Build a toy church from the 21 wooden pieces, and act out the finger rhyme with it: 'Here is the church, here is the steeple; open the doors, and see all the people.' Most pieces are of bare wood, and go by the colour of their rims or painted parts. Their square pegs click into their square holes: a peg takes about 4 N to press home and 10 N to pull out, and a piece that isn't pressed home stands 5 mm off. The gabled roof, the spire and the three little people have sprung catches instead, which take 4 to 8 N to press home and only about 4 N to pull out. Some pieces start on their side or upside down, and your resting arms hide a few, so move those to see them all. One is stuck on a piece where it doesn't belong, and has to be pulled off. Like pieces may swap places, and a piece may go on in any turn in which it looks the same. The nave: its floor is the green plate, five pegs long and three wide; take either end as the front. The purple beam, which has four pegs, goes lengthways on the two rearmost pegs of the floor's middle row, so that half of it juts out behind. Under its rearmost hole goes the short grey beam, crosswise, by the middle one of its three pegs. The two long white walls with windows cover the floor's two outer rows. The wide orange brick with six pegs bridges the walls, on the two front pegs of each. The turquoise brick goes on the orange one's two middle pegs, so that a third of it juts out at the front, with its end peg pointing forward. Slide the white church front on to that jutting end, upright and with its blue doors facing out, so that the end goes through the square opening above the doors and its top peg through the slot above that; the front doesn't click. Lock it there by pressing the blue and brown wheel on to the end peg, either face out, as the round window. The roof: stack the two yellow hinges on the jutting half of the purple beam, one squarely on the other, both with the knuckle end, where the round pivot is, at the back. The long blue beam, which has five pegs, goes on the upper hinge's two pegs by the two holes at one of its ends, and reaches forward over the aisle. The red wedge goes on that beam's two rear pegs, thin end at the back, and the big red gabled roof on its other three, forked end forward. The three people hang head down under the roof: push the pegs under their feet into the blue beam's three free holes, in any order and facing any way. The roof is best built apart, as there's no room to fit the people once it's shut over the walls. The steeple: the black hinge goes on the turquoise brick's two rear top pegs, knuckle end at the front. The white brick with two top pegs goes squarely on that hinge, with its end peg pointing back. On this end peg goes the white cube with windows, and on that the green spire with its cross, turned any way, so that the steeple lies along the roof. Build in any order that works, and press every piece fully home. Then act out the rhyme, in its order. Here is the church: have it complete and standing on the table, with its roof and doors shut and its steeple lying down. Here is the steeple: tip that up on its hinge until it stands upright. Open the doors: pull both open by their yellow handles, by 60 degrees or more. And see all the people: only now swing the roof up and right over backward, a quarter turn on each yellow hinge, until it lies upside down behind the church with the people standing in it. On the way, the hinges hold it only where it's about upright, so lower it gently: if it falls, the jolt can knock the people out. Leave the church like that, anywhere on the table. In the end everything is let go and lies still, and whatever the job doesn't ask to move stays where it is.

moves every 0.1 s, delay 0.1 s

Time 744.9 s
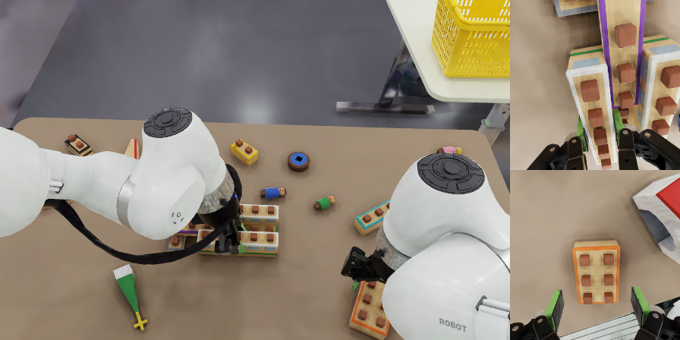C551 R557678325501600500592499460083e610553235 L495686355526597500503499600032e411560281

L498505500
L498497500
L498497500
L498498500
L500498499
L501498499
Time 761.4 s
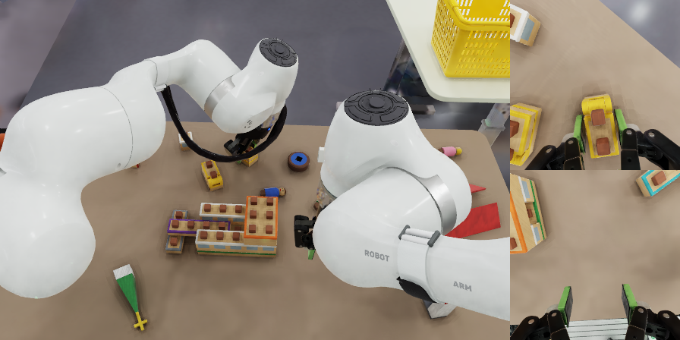C551 R536666339500600500600500491059e599552249 L494690418480596518569500573035e433600315

R515505521500515500500 L500500500500500500469
R515505521500516500500 L501500500500500500469
R515504521500516500500 L501495500500500500469
R515504521500515499500 L500491500
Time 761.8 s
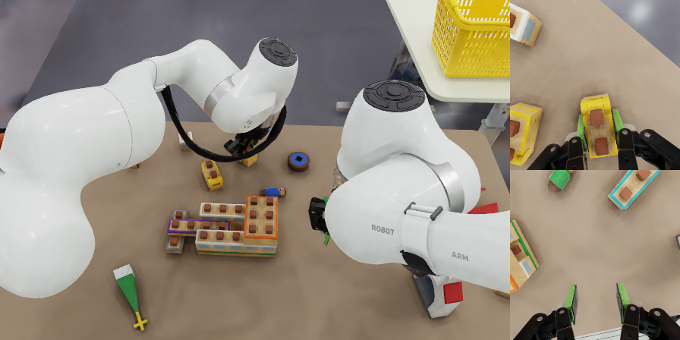C551 R543668347499600500595501469051e597552252 L494690418480596518568500573032e433599315

R514504520500515499500 L498478495500499500490
R513504519500514500500 L496468491499497500490
R508503512500508500500 L496475491
R506502509499506500500 L495479489499497500490
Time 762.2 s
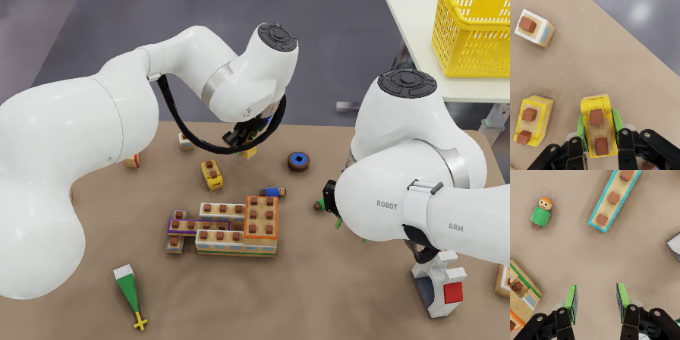C551 R549669354500600501587500450051e596552255 L493681417480597517567500575032e432595313

R505502509499508500500 L493481485500495499490
R508502512499509500500 L491469482500493499490
R509503513499509500500 L488466479500493500490
R507503512500510500500 L489474478499493500490
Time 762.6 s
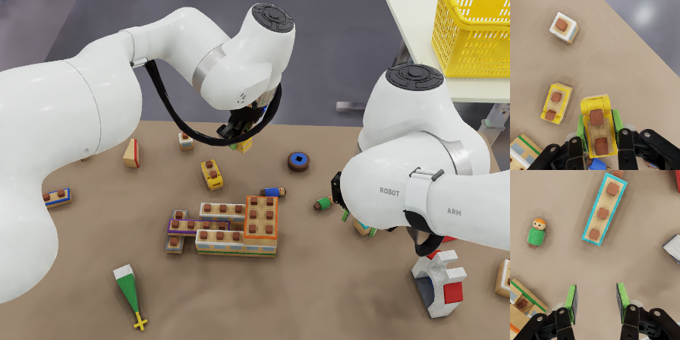C551 R552670358500600500580500440051e595553258 L490670411480597515561500579032e429586308

R507503511500509500500 L490480480500493500490
R509503512500509501500 L488483477500492500490
R510503515500511501500 L487487474500490500490
R511503516499511500500 L486496471499490499490
